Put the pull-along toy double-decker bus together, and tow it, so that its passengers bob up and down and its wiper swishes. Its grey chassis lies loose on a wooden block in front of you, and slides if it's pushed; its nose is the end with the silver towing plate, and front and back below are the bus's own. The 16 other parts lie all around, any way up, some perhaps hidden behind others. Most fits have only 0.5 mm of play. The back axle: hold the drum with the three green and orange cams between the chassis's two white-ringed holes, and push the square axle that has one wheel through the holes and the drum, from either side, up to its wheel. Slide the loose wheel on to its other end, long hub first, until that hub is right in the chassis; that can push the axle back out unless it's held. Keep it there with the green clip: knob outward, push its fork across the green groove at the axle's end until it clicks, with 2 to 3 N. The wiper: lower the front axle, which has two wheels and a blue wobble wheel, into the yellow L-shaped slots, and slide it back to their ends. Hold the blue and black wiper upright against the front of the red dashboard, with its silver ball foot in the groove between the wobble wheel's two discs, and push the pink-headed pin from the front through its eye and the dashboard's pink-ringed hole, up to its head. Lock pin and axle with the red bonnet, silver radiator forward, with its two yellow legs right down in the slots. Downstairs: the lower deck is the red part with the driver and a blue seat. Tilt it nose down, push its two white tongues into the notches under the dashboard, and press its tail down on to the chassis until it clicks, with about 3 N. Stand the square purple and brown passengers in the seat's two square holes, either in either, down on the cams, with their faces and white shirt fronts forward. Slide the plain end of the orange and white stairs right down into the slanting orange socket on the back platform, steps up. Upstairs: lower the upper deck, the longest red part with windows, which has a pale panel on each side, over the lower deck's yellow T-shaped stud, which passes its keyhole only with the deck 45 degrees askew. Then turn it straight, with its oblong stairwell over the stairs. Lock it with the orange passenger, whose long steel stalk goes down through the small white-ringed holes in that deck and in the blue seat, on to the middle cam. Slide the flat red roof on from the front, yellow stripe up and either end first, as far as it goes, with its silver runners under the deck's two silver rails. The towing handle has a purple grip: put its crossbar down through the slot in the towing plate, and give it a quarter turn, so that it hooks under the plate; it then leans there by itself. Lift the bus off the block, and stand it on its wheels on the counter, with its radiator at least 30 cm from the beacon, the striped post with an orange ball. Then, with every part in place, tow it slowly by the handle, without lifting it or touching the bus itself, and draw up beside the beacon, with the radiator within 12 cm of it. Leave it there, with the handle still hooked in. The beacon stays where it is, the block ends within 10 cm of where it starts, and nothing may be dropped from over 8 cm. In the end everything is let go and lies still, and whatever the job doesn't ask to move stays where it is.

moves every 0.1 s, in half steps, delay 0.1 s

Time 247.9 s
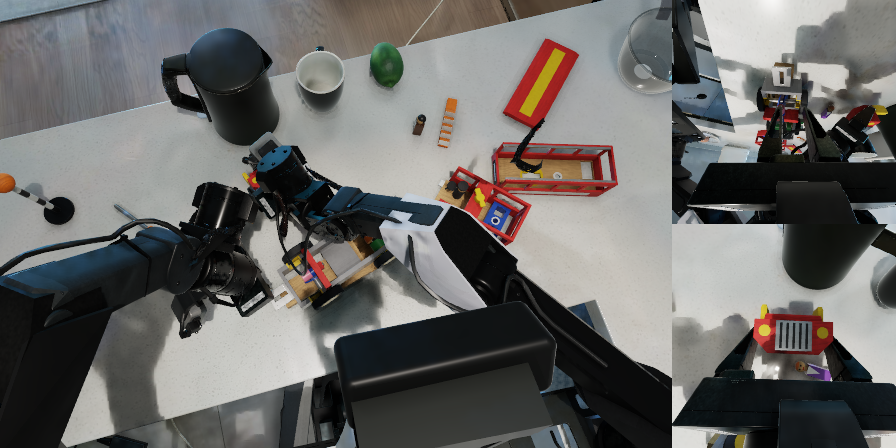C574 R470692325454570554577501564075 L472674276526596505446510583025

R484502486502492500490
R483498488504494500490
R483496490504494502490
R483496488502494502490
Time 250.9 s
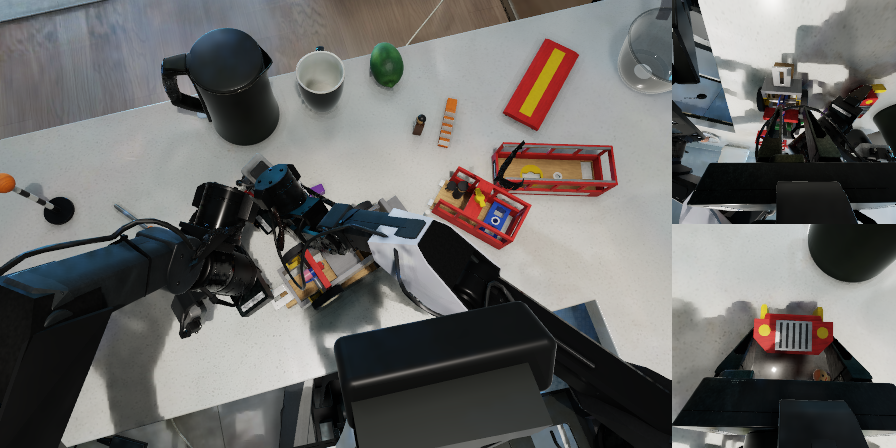C574 R466701321449569551571500571075 L472674276526596505446510583025

R503506504
R503506504
R503506504
R504506502
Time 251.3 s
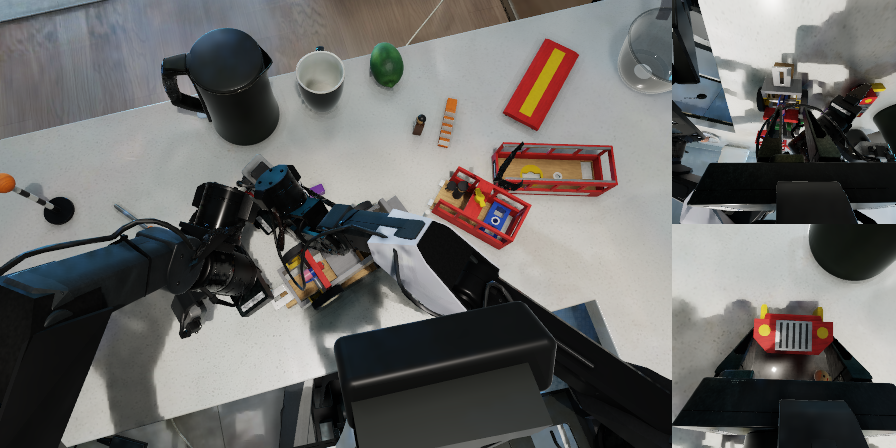C574 R466701321449569551571500571075 L472674276526596505446510583025

R502504500
hold
hold
hold
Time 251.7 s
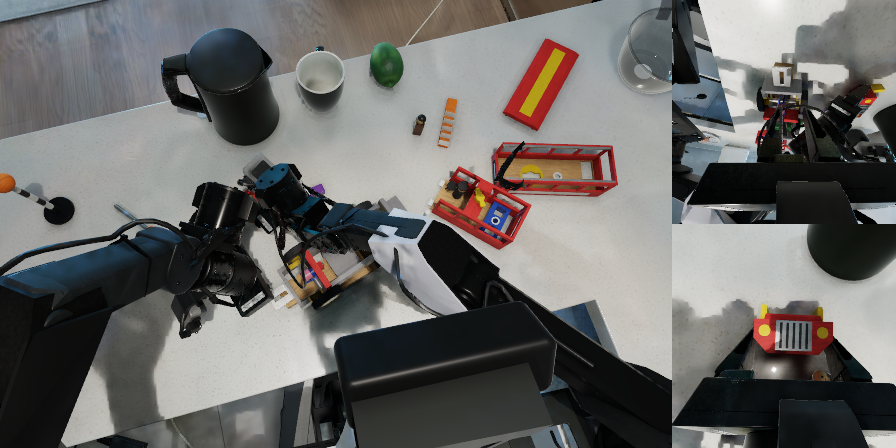C574 R466701321449569551571500570075 L472674276526596505446510583025

hold
hold
R498498496500500500520 L500500500498498500500
R497494494500500500520
R497496494500500500517
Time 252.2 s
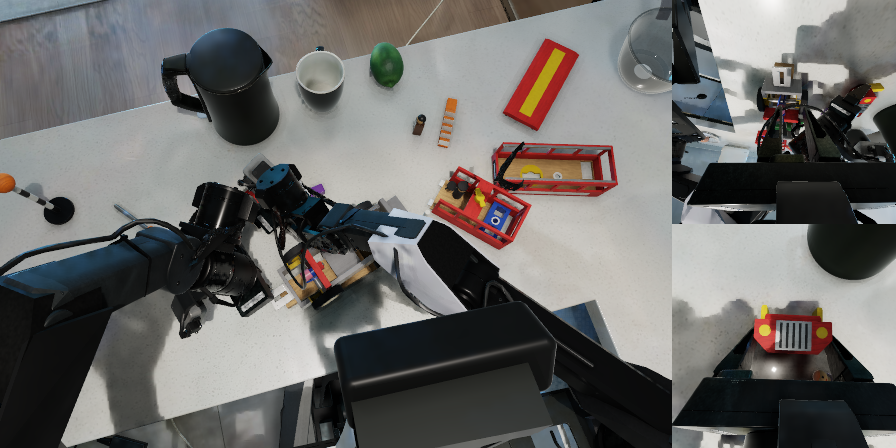C574 R466702321449569551571500570084 L472674276526596505446510583025

R497496496
R512474481
R526452469
R523450473
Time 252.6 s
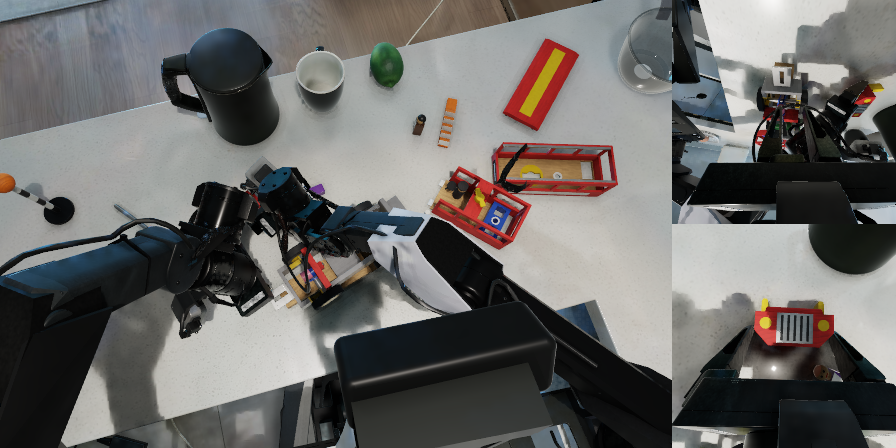C574 R468701319450570551571499571094 L472674276526596505445510583025

R527446495 L501504508501510508506
R541448511500498502500 L502508516502518514506
R553454514 L508510521504522517500
R557444529502500502500 L510510517504522515506
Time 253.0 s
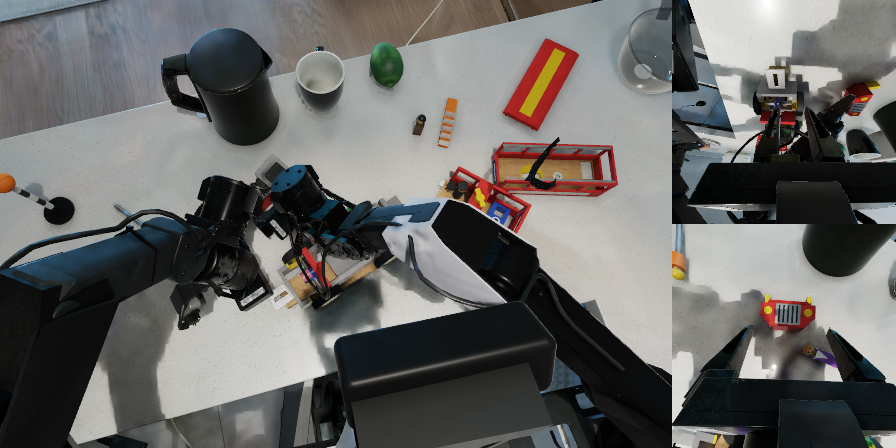C574 R474692317448570550569501572094 L471675279520598505450506586030

R555442529 L508510517504522515506
R555444529502498504500 L506510519502522516500
R538462521 L507506513501516510500
R542464517 L508506513503516510506
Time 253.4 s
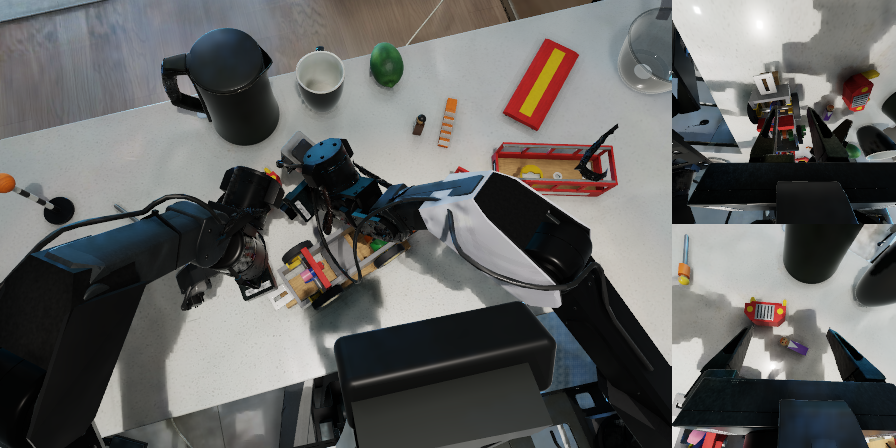C574 R484681322446568549568502573094 L472677282510599505462500592035

R549458512500498502500 L504508515502520514506
R559454511500496502500 L508508519504522517500
R544460517 L507508513503514510500
R545462507504500502500 L507506511501514510507
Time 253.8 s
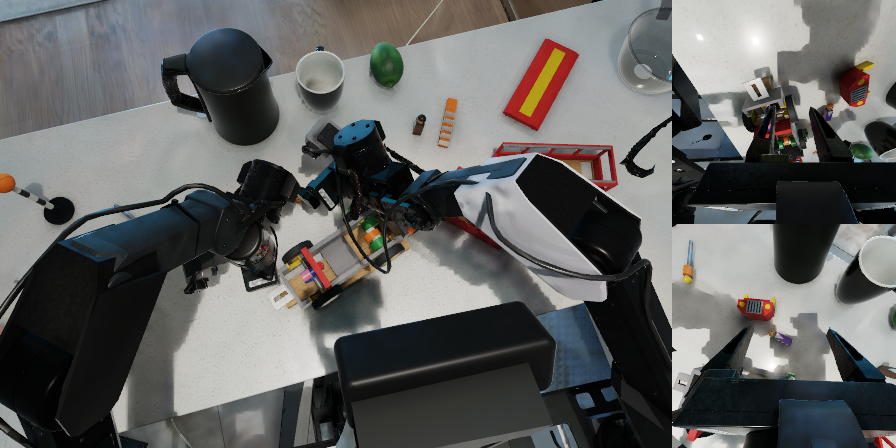C574 R492674324444567548567502574094 L472678285502600506473494596041

R553462496 L504506515502518514507
R567464492500496500500 L508510519504522515500
R548464504 L507508511501516510500
R550466502504500502500 L507506511501514510506
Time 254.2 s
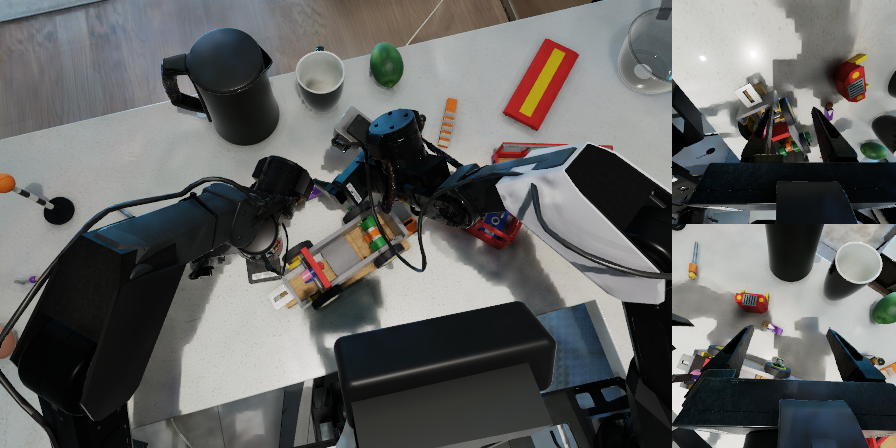C574 R502668324442566548565502576094 L472679289493599508484491598047

R557468493504498502500 L506506517502518514506
R572472487502498502500 L508508519504522517500
R551472498 L507508511503516510500
R551474494504498502500 L507508511501514510507
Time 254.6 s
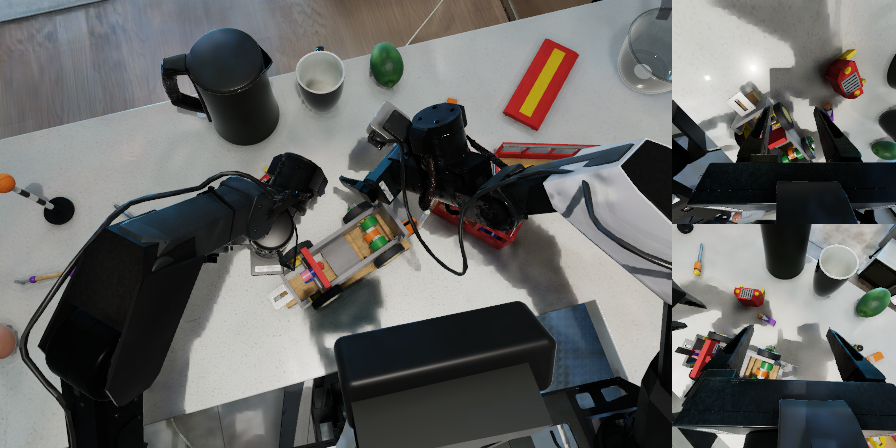C574 R512662322440564548564502577094 L472681292485598511496488599053

R558476485 L504508517502518514507
R575478481502498500500 L508510519504522515500
R551476492 L509508511501516510500
R550482484504500502500 L508506513503514510506
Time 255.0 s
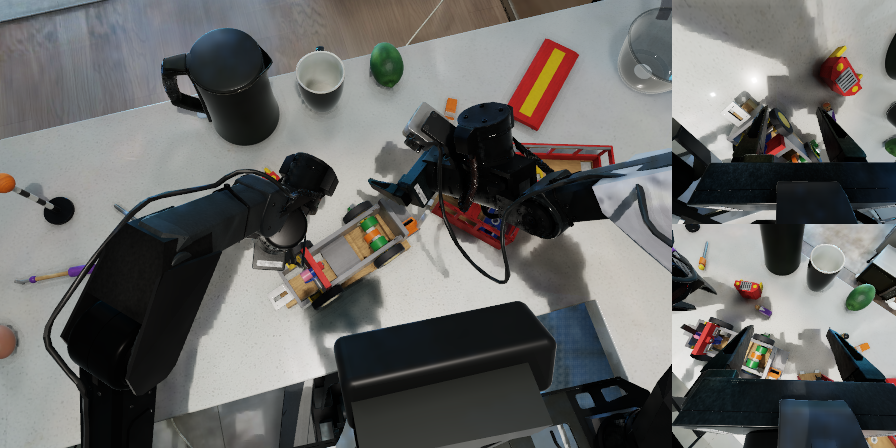C574 R523658320437562547561502579094 L472682295478596515508487599059

R556482470503496504500 L506506519504518515506
R569486462504496502500 L508508519504522515500
R549484480 L508508513503514508500
R544486473504500500500 L508506513503514510506
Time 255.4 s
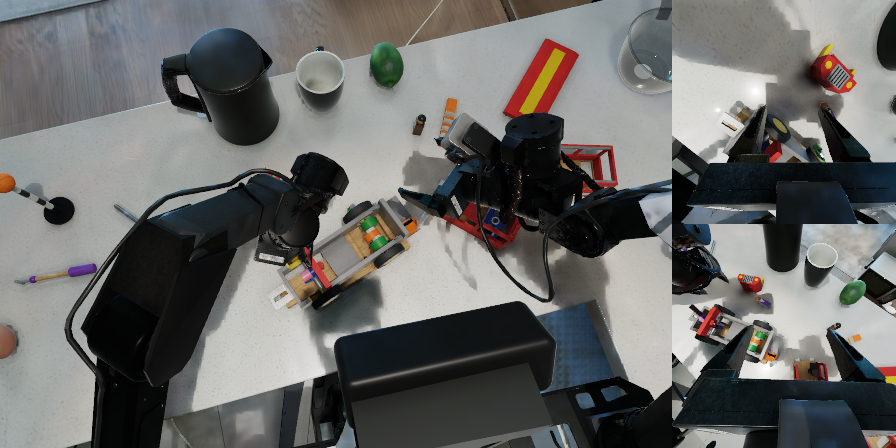C574 R533655315435560547559501581094 L472683298471594520520486597065

R549484462504498502500 L506506519502518514506
R560484451504498502500 L510510519502520514500
R544486469 L509508511503514510500
R522494487 L508508517504520515507
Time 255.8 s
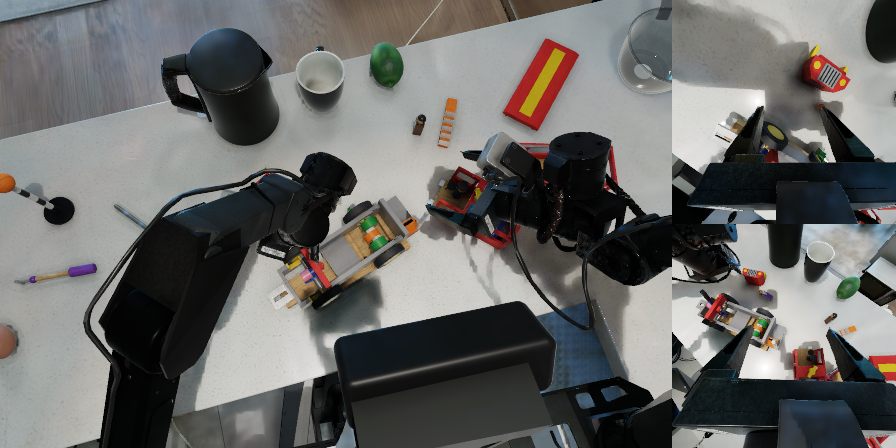C574 R542653308433557547558500582094 L472685302465590524531487594070

R504498498 L507510527503528523507
L507518527503530525510
L509520525503532525507
L507516523505530523510
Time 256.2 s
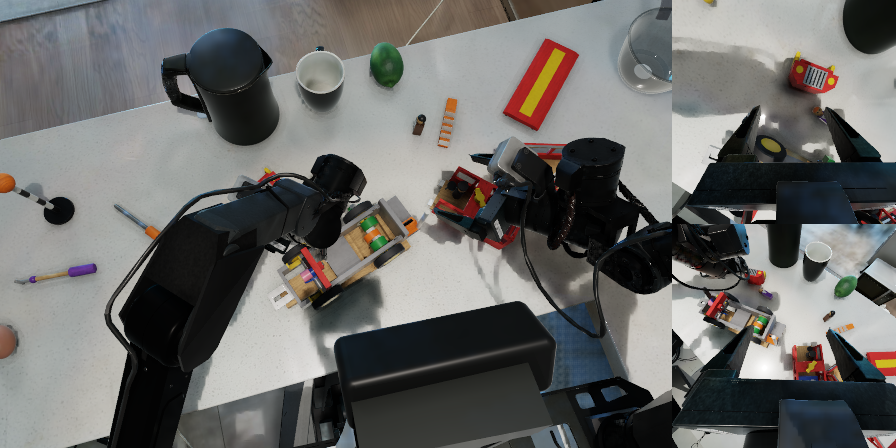C574 R543652307433557548558500582094 L472686307457583534550490586081

L508514519504524521507
L507514513502520516500
L505512511501516512506
L503508508501512510506
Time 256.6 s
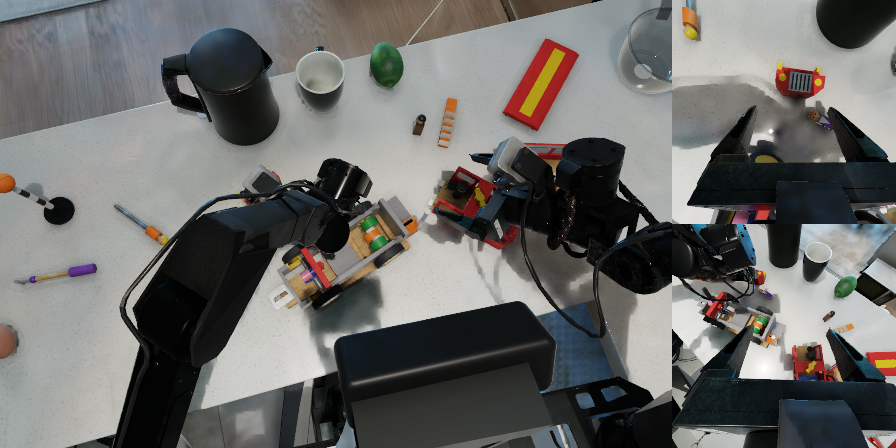C574 R543652307433557548558500582094 L472689312453576544564496577090

L501508510503512512500
L499508510503512512500
L499510508501512510500
L500508504499508506500
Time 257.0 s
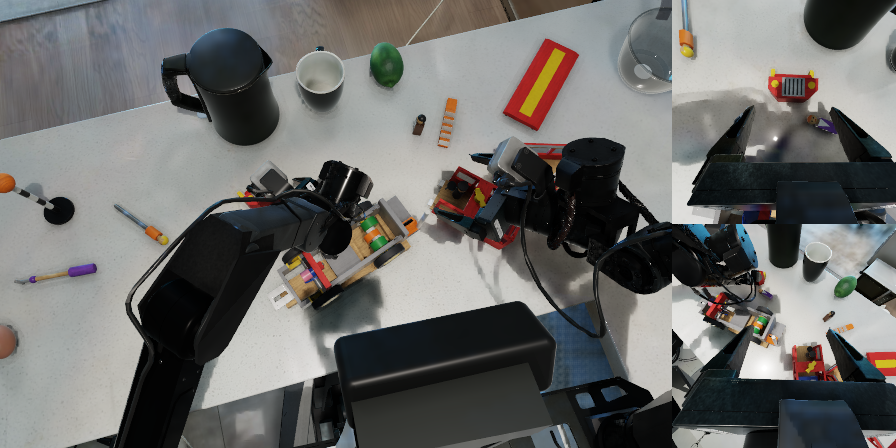C574 R543652307433557548558500582094 L473689315451572549570499571094

L500504498
L498504498
hold
hold
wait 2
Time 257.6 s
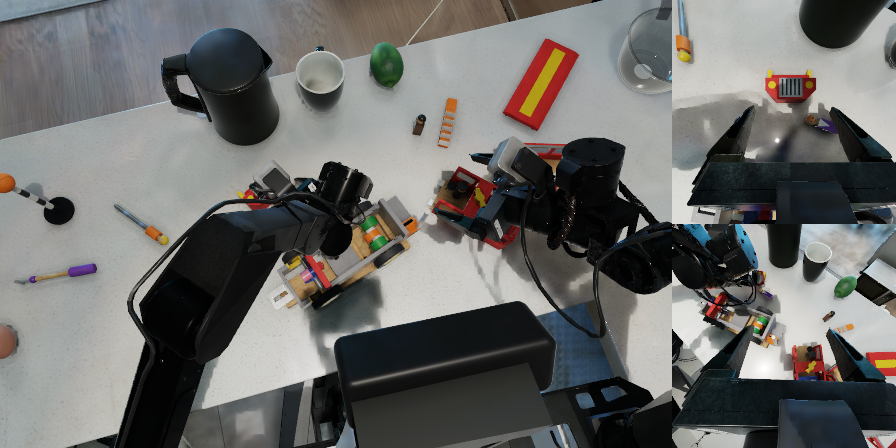C574 R543652307433557548558500582094 L473690315451571550572500569094

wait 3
L490514513
L481526524
L479528522
L483520520
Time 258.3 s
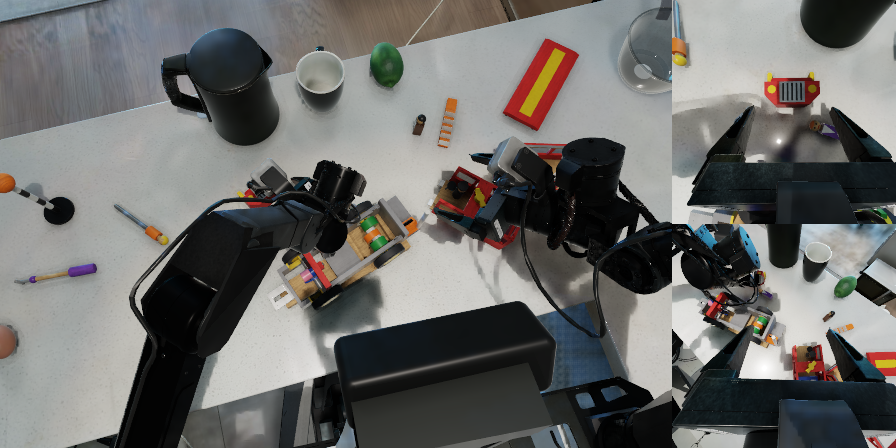C574 R543652307433557548558500582094 L470693317451571550572502569094

L490516519
L490514517
L490512513
L493510511
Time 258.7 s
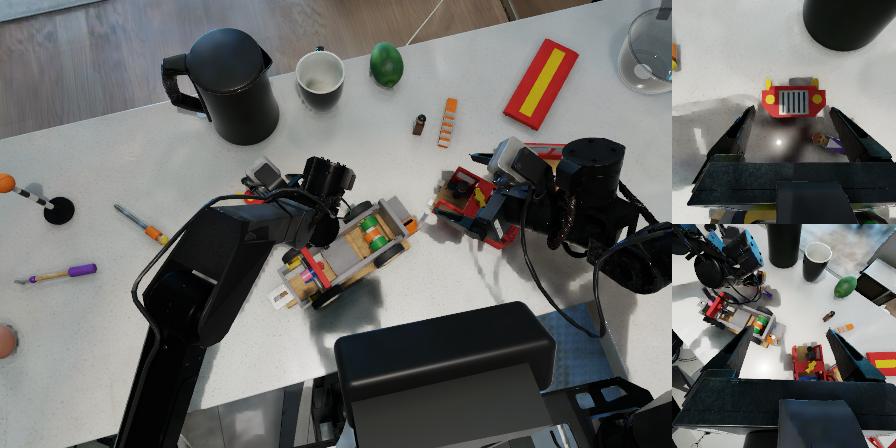C574 R543652307433557548558500582094 L468697320450571550572502569094

L497506510
L497506510
L497508510
L495508511
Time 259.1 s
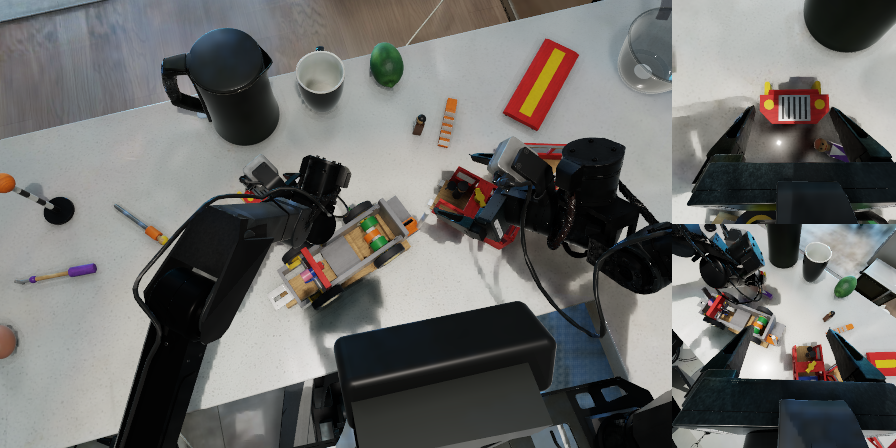C574 R543652307433557548558500582094 L466699321450571550572502569094

L497504508502500498460
L499500506502500498460
L502498502502500498460
L502498502500500498460
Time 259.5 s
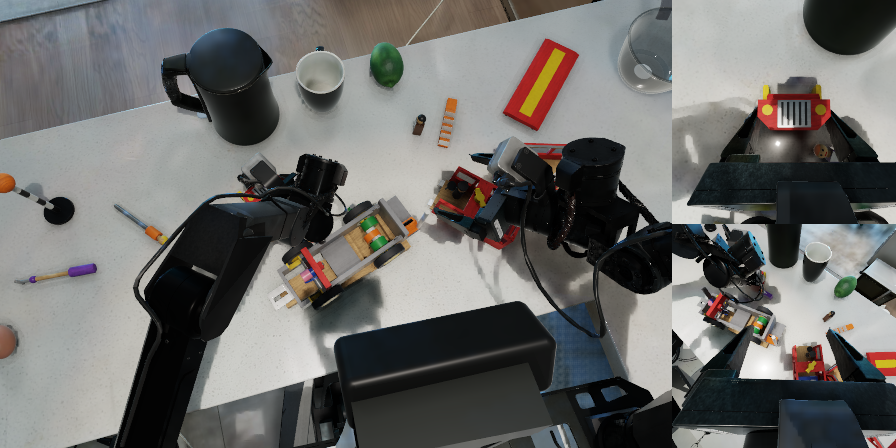C574 R543652307433557548558500582094 L466700322451571551572501569075

L502500502500500498460
L502498502500500498460
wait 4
L503460492500500496490
L506420485501498494490
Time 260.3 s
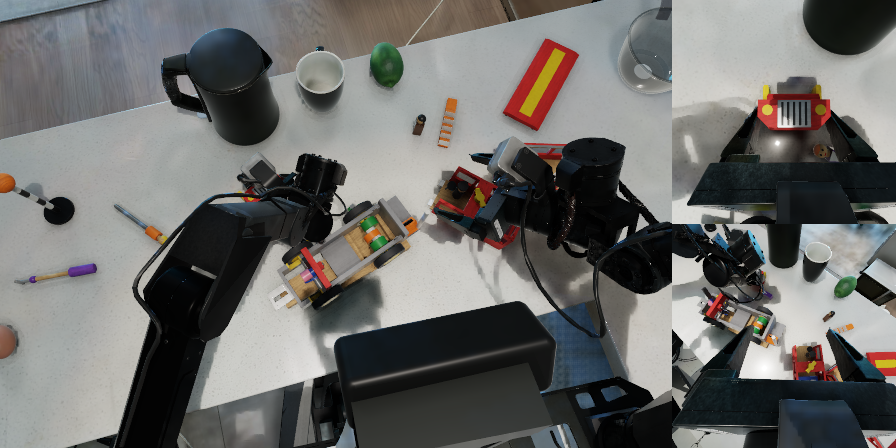C574 R543652307433557548558500582094 L466699322452572550572500569075

L502392468506492483490
L507392457512486469490
L499404441508486467490
L497412439506486466490
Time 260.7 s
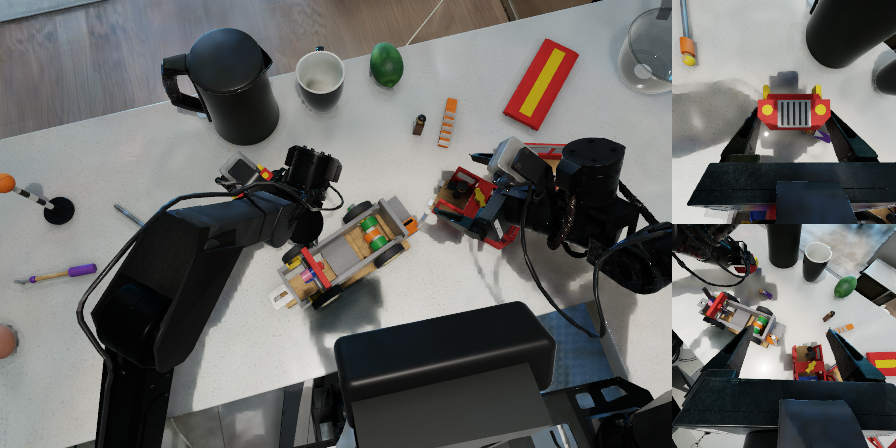C574 R543652307433557548558500582094 L466682316460577549565486574075

L499420441506484466490
L502426446506484466490
L506440450504484468490
L505450454502484468490
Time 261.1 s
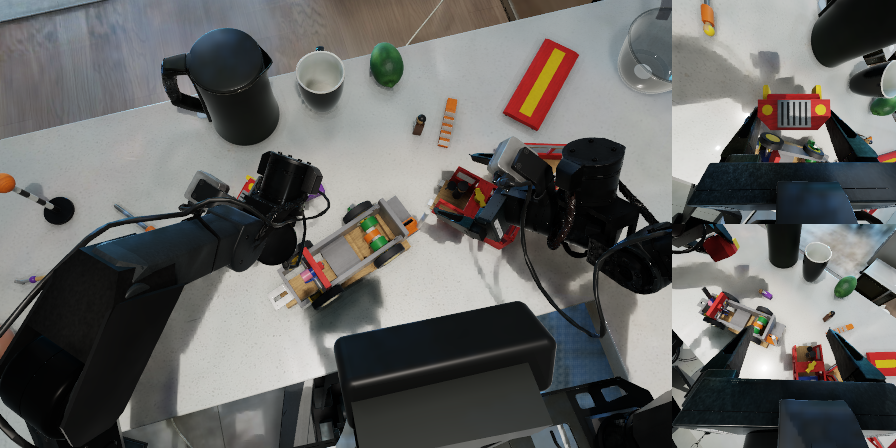C574 R543652307433557548558500582094 L466668305474584548550469581075

L509460457502484466490
L509466457502482466490
L507470461500482468490
L506474464500482468490
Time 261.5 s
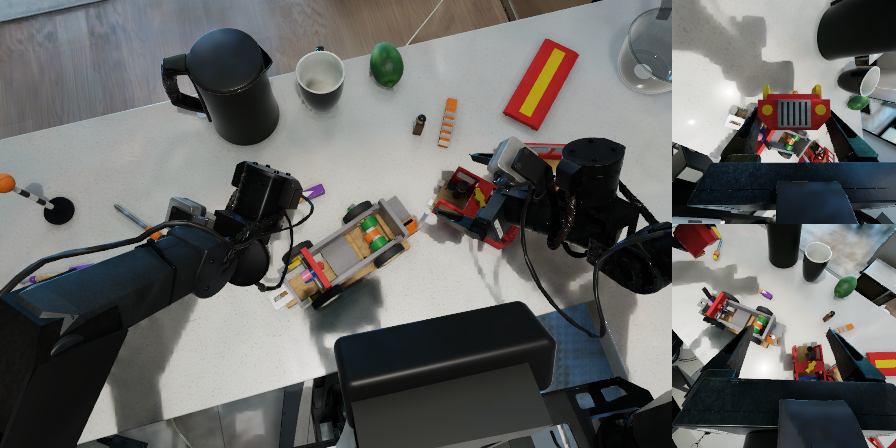C574 R543652307433557548558500582094 L468661297489588546530458586075

L506478466500480468490
L508484467498480468490
L510488469498482468490
L510490469498482468490
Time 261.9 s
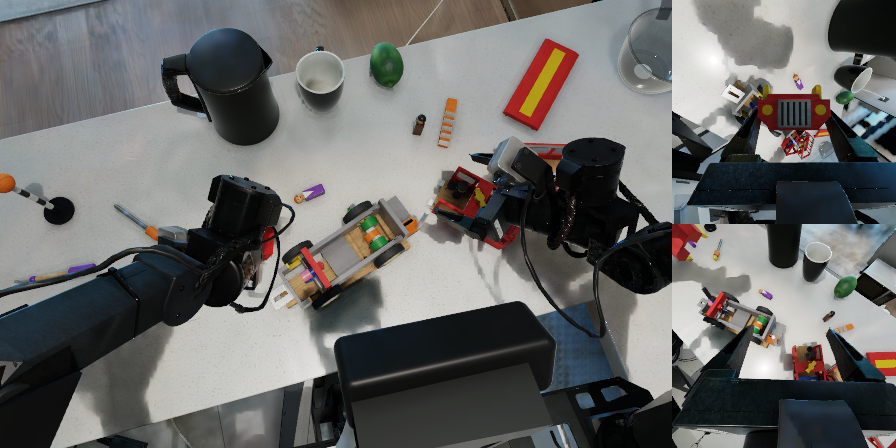C574 R543652307433557548558500582094 L471657290505590544507456589075

L510494469498482468490
L510498471496480465490
L509504473496480467490
L509510475496482467490
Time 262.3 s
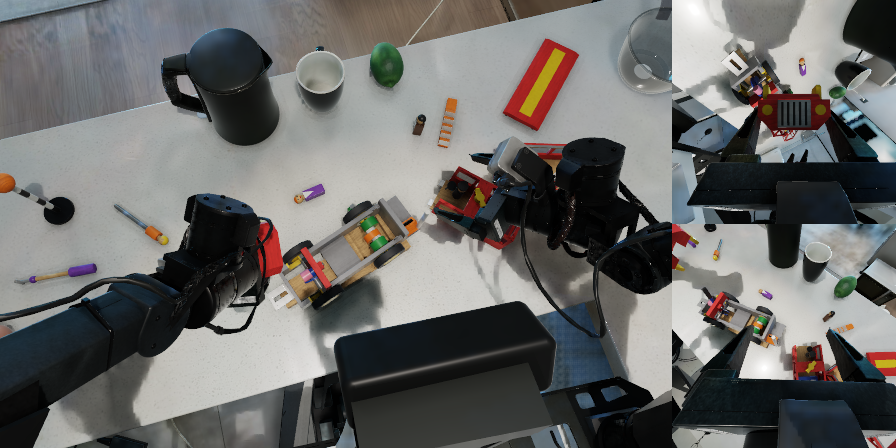C574 R543652307433557548558500582094 L474656285522587543484459590075

L513518475492482467490
L513526477490482469490
L515534480490482469490
L514542482490482469490
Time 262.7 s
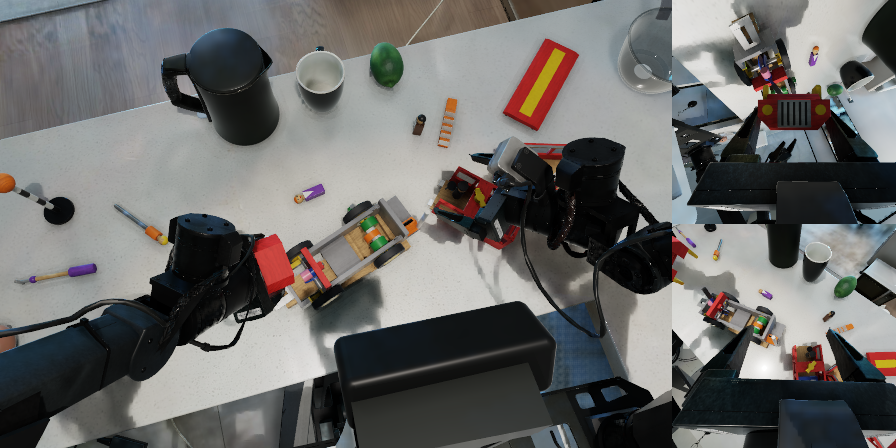C574 R543652307433557548558500582094 L478660280540581543461473588075

L514552484487484472490
L514552488489488476490
L511544491490490481490
L507538493492492487490
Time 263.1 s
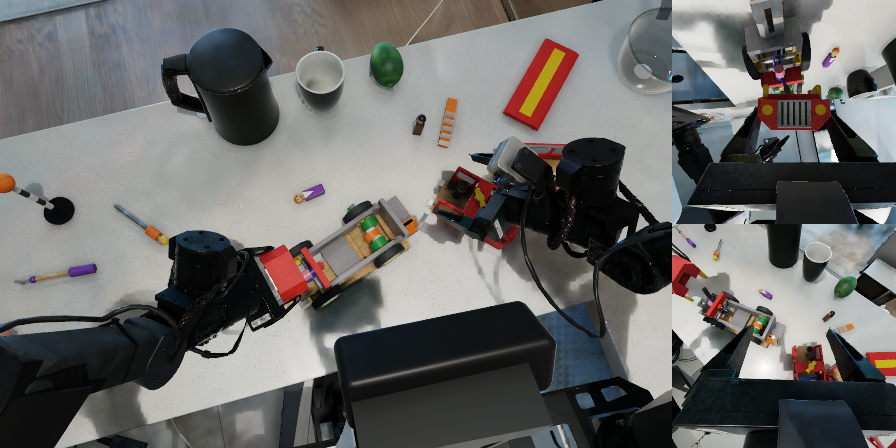C574 R543652307433557548558500582094 L482667278551576541451486586075

L505532495493494489490
L504524497495496491490
L502520496495496493490
L502518496495496493490
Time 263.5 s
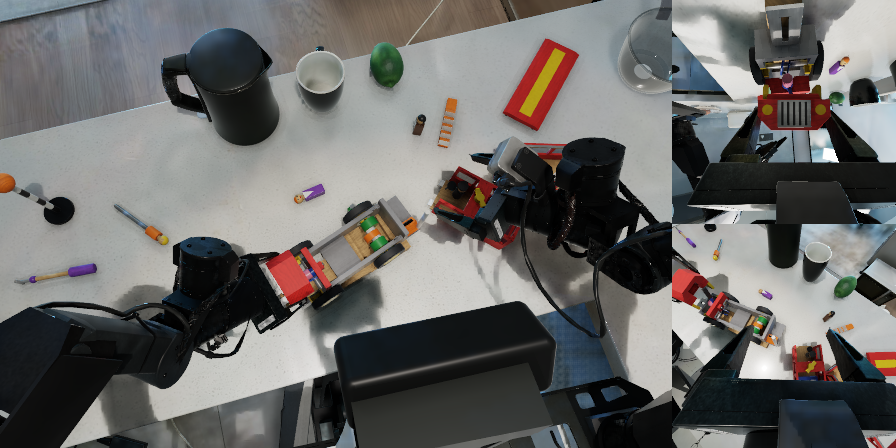C574 R543652307433557548558500582094 L483672278555573540447494585075

L502518496497496494490
L502518496497496494490
L502518496497496494490
L500512498
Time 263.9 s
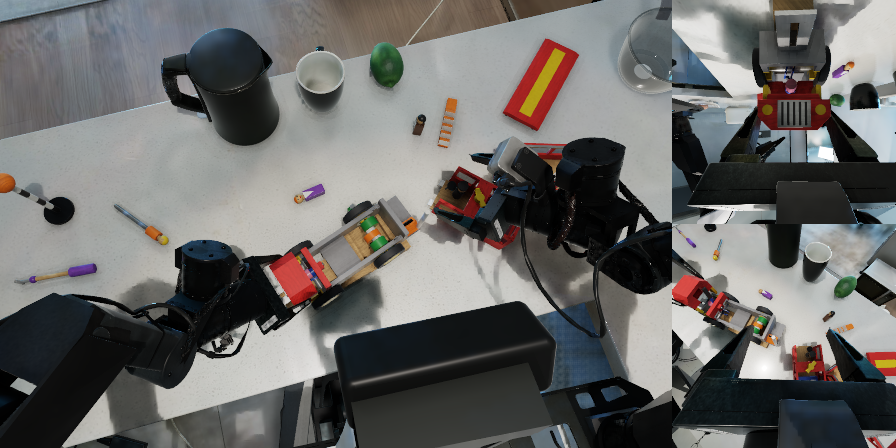C574 R543652307433557548558500582094 L484675278558571540445498584075

L498506498
hold
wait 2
L502504502
L505508505
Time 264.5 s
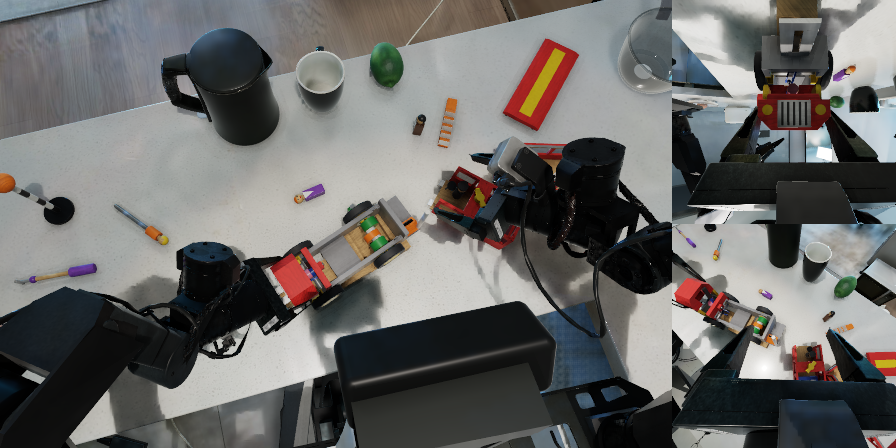C574 R543652307433557548558500582094 L484676277559571540444500583075

L509512507
L509514505
L507506507
L506500503
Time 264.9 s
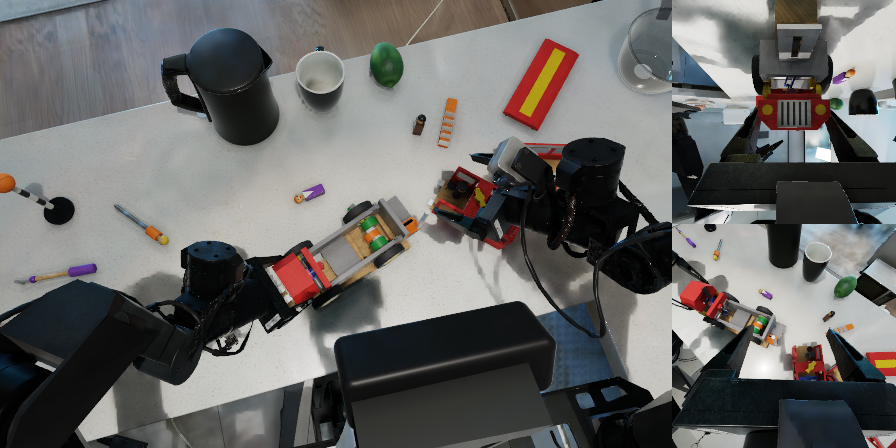C574 R543652307433557548558500582094 L485679278558571539444500583075

L506498503
L504498500
L504498502
L504498500
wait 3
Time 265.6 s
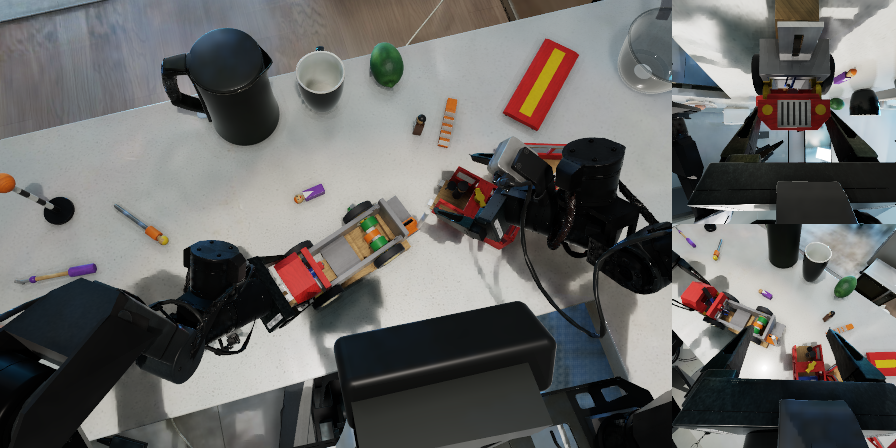C574 R543652307433557548558500582094 L485679278558571539444500583075

hold
L502500500500502500490
L502502498500504502490
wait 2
L498504500
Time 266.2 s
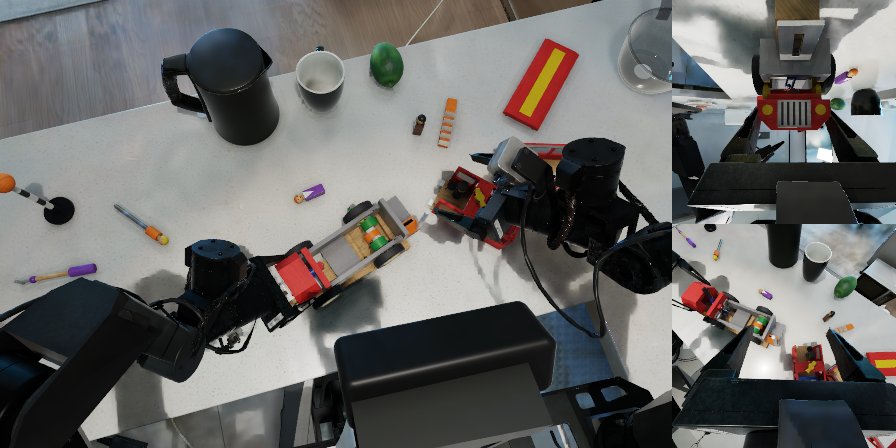C574 R543652307433557548558500582094 L486679278558571539445500583075

L494508499500500500490
L494514499
L494516497
L495520495
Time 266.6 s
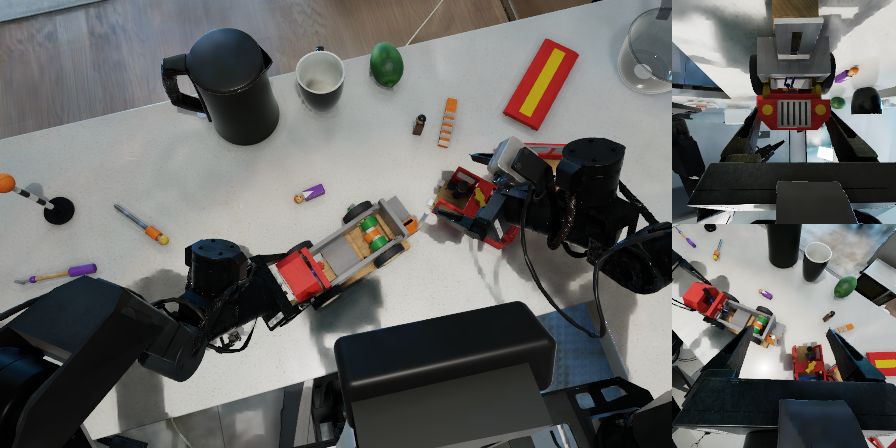C574 R543652307433557548558500582094 L486679279559570540445499584075

L495522495
L493520493
L493520493496498503490
L493518493495498505490
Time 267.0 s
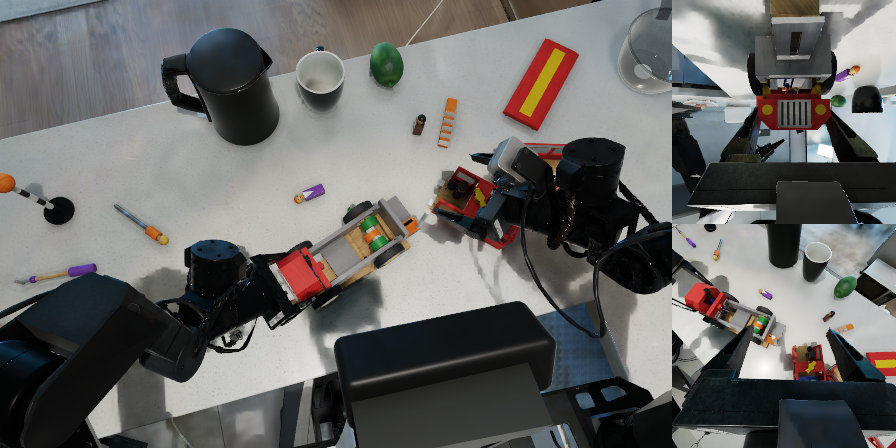C574 R543652307433557548558500582094 L486680279560569541445499584075

L493518493495500505490
L491520493495500505490
L491520491495500505490
L493520491495500505490
L493520493495500505490
L493518493495498505490
L493520491495500505490
L491520493495500505490
L491518493495498505490
L493518493495498505490
L495510493495500505490
L497504496495500505490
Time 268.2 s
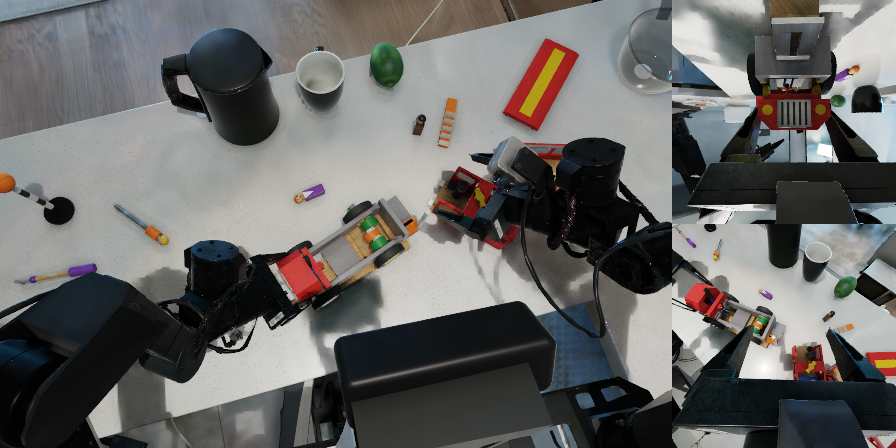C574 R543652307433557548558500582094 L486680280560569541445499584075

L489504491495500507490
L485504490495498505490
L491502489
L499502488
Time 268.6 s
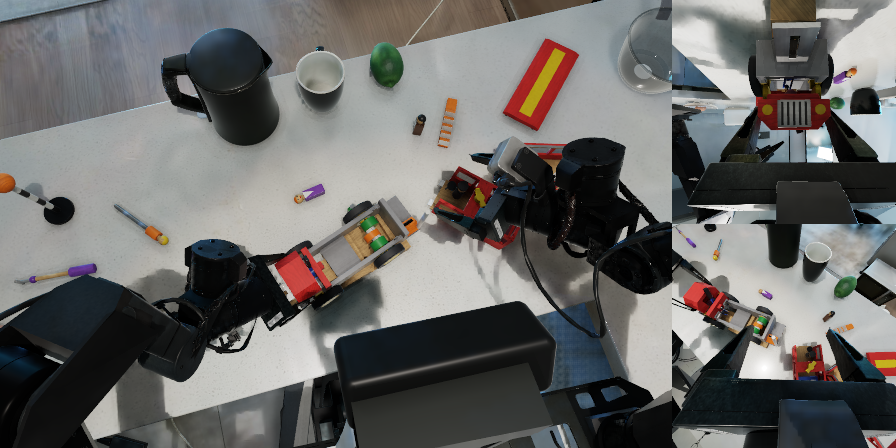C574 R543652307433557548558500582094 L485680279558571540445499583075

L505502493500500500490
L508502497
L506504499
L506506499
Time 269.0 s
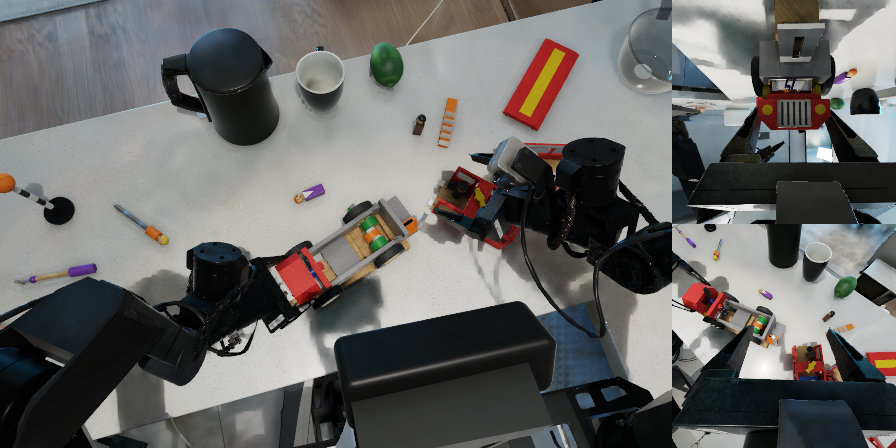C574 R543652307433557548558500582094 L486680278557571540444498583075

L502506502
L499506506
L497506508
L495506507
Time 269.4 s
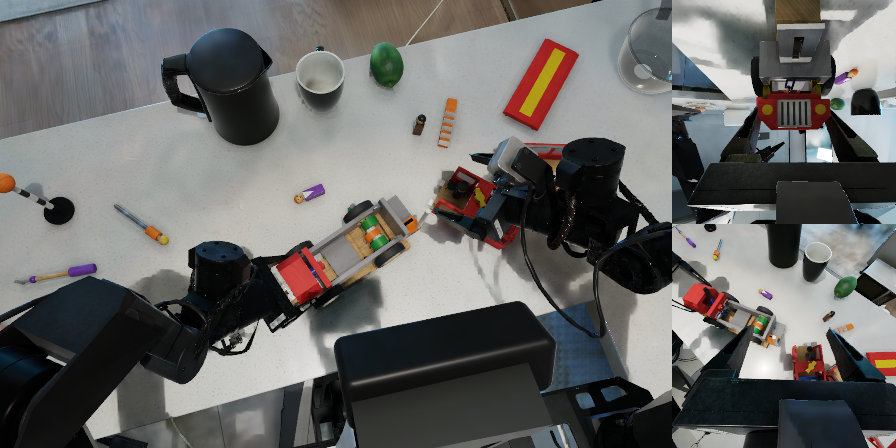C574 R543652307433557548558500582094 L486680279558571540444499583075

L492506503
L488508501
L488506501
L488502499
